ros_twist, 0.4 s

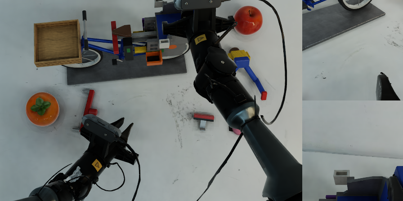R 563 -85 252, 91 12 -39, 13 -99 -1, 14. L 342 60 78, 76 -45 -47, -48 -87 6, 19. Camera 96 -8 934, 34 1 -94, 2 -100 0

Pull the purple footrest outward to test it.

right_twist: {linear: {x: 0.000, y: -0.001, z: 0.003}, angular: {x: -0.01, y: -0.01, z: 0.00}}
right_gripper: {position: 0.000}
left_twist: {linear: {x: 0.000, y: 0.000, z: 0.000}, angular: {x: 0.00, y: 0.00, z: 0.00}}
left_gripper: {position: 0.020}
